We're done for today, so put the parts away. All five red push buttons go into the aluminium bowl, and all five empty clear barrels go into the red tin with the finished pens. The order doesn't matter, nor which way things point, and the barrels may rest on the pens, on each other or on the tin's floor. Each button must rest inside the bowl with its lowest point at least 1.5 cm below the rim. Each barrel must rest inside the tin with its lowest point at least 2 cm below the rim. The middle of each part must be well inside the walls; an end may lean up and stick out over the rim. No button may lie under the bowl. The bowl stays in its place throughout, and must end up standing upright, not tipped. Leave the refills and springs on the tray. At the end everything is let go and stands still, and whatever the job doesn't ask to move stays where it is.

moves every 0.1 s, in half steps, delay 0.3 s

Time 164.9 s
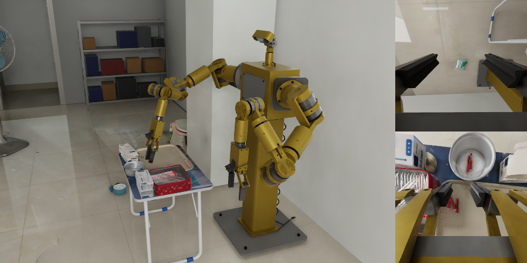C520 R441701685478596482451505587040e477626767 L542687569497600502467498594092e581641542

R511524500
R506508502
hold
hold
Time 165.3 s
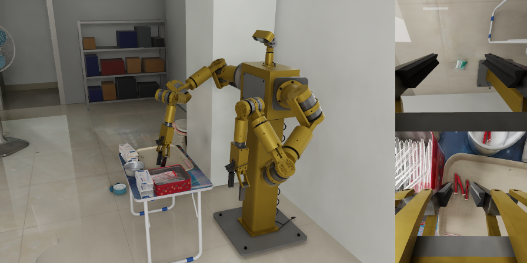C520 R451709685481597486449502586040e481629763 L542687569497600502467498594092e581641542

R498516499500500500511
R496530499501500498511
R500532500501500498508
R502526501
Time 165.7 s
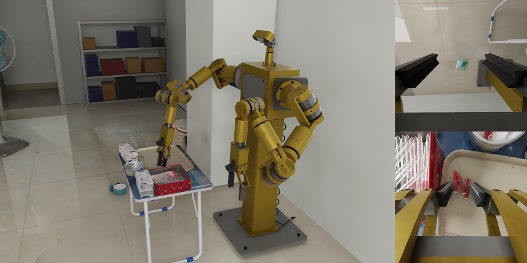C520 R451709684480597485449503586043e482630763 L542687569497600502467498594092e581641542

R504514501
R502504501
hold
hold
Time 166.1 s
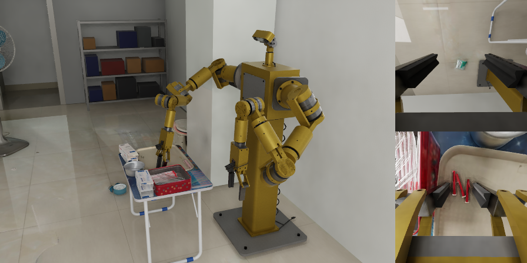C520 R450714684481597485449503586051e482631763 L542687569497600502467498594092e581641542

hold
R501498503502500501495
R501492503502500501495
R500494500500500500492
R501498498500500500492
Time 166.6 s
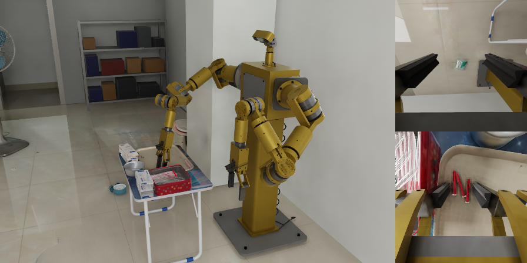C520 R450714684480597486449502586051e482631763 L542687569497600502467498594092e581641542

R500500500500500500492
R500500500500500500492
R500500500500502500492
R501500498500500500492
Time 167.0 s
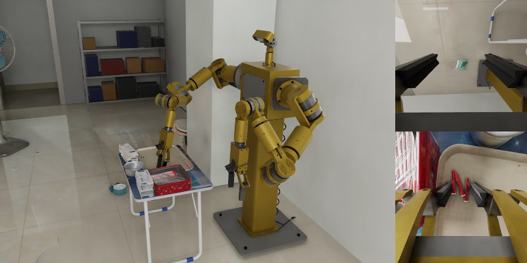C520 R451714685481597487449502586040e483631763 L542687569497600502467498594092e581641542

R501500498500500500492
R502500501500500500492
R500500500498500499492
R500502500498500499492
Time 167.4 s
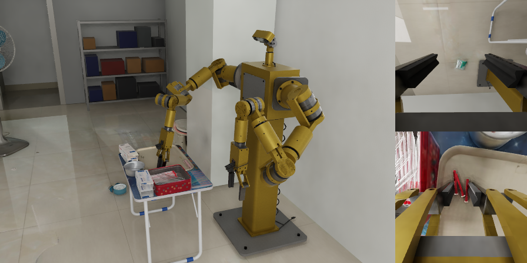C520 R450714685480597487449501586029e482631763 L542687569497600502467498594092e581641542

R499502502500500500492
R505506504503500499492
R504500501500500500492
R500500500500500500495
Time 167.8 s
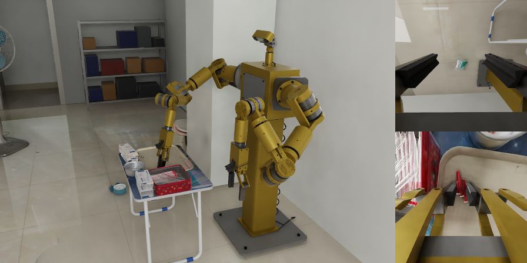C520 R450713684480597486449502586018e482631763 L542687569497600502467498594092e581641542

R499502502500502500495
R500500500500502500506
hold
hold
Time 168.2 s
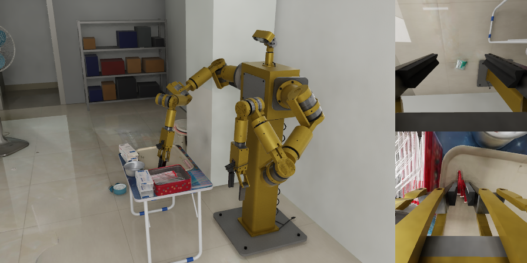C520 R451713684481597485449503586017e482631763 L542687569497600502467498594092e581641542

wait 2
R500482500
R500464500
R490432498497500503500
R481404499494498504500
R449400500491498507500
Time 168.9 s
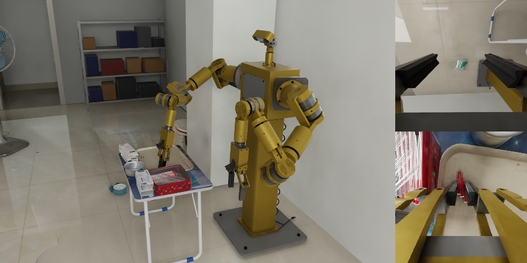C520 R451711685481597487449502586017e481629763 L542687569497600502467498594092e581641542

R423406501490500509500
R403426509490502509500
R390440508488500508500
R398480509491500507500
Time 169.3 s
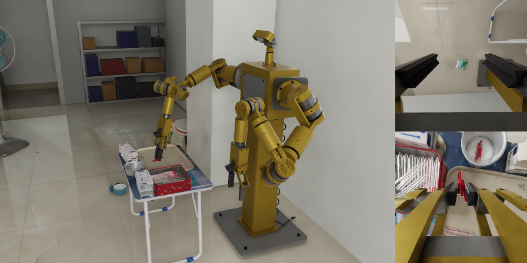C520 R443691685477595481448504585017e477623766 L542687569497600502467498594092e581641542

R411512505492502505500
R441558499492502505500
R463596497493502506500
R484598496
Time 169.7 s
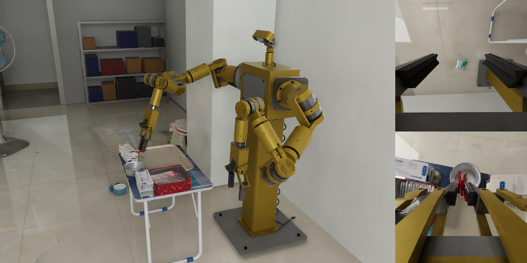C520 R422685685472592474446508584017e472620771 L542687569497600502467498594092e581641542

R498584493498500499500
R502556494e513532500
R503540499
R503520499
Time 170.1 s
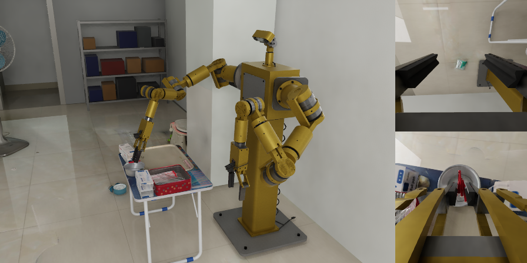C520 R415703684468590470447510584017e473627773 L542687569497600502467498594092e581641542

R502506501
hold
hold
hold
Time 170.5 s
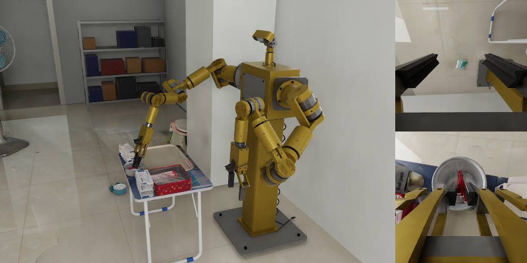C520 R416708684469590470447510584017e475630773 L542687569497600502467498594092e581641542

hold
R501500498500500500514
R500500500500500500512
R500500500500500500508
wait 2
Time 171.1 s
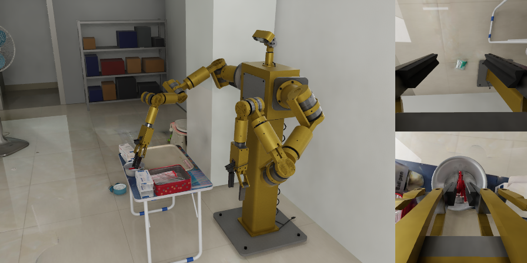C520 R416708684469590470447510584027e475630772 L542687569497600502467498594092e581641542

hold
R503476503
R504454508
R515420523
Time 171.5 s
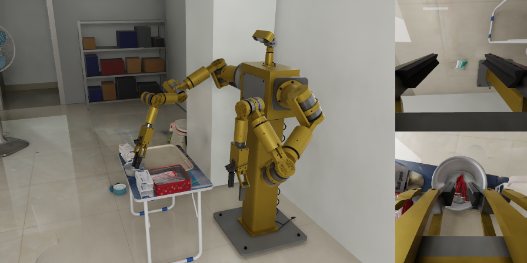C520 R416708684469590470447510584028e474629773 L542687569497600502467498594092e581641542

R532396540
R544402561
R555418576
R542444565
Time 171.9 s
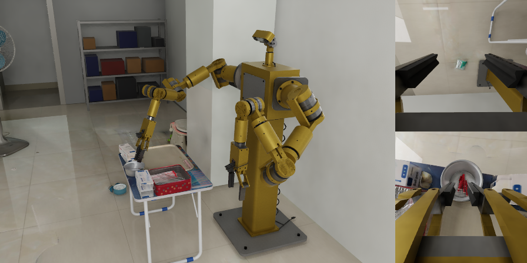C520 R422693688470591470447510584028e471628777 L542687569497600502467498594092e581641542

R528464546
R513484522
R500496506
hold
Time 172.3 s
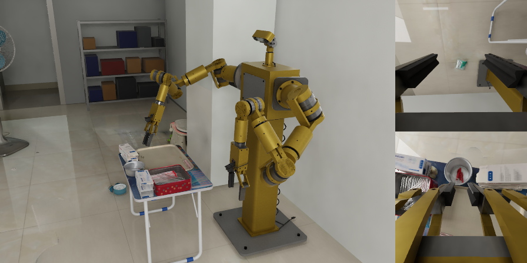C520 R431680699469590470447510584028e467627786 L542687569497600502467498594092e581641542

hold
hold
hold
hold
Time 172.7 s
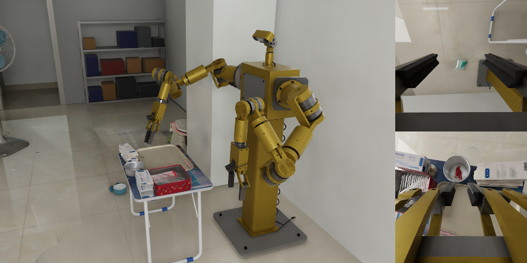C520 R432679701469590470447510584028e466627788 L542687569497600502467498594092e581641542

hold
hold
hold
hold
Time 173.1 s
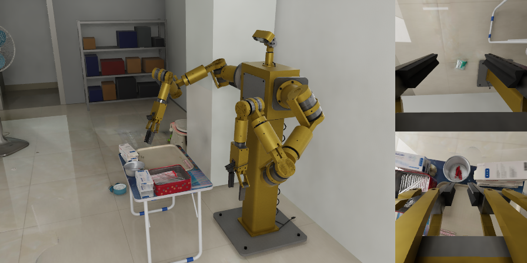C520 R432679701469590470447510584028e466627788 L542687569497600502467498594092e581641542

hold
hold
hold
hold
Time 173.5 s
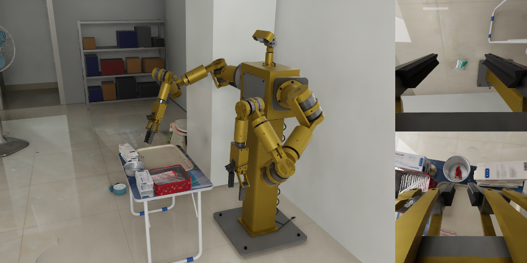C520 R432679701469590470447510584028e466627788 L542687569497600502467498594092e581641542

done
